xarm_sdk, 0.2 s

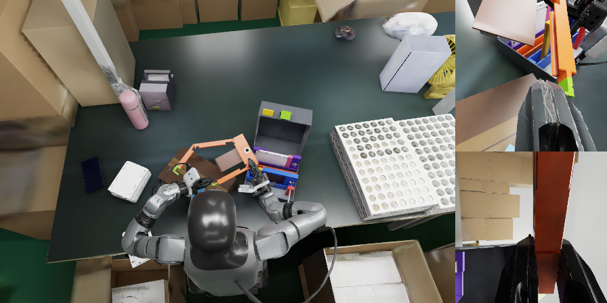R 320 -113 200, 87 38 32, -36 3 93, 14. L 261 34 172, 38 -86 -33, -90 -42 6, 0. Camera -131 -30 1120, 47 0 -88, -5 -100 -2
right.set_servo_cartesian([319.7, -113.2, 199.9, 71.0, 9.3, 110.7])
right.set_gripper_position(148)
left.set_servo_cartesian([260.6, 34.1, 172.3, 170.2, -70.3, -55.6])
left.set_gripper_position(0)

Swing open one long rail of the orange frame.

right.set_servo_cartesian([319.5, -113.3, 200.0, 70.9, 9.3, 110.7])
right.set_gripper_position(0)
left.set_servo_cartesian([249.6, 27.5, 168.8, 170.4, -70.4, -56.3])
